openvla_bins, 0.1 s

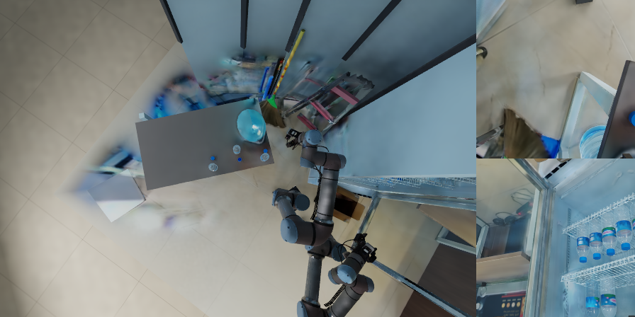R 780 486 1118, 78 -34 52, -48 -87 15, 88. L 371 -116 1243, -2 -4 100, -89 45 0, 87. Camera 1488, 0 -10 -99

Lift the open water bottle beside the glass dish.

128 128 128 128 128 128 255 105 135 130 124 128 109 255
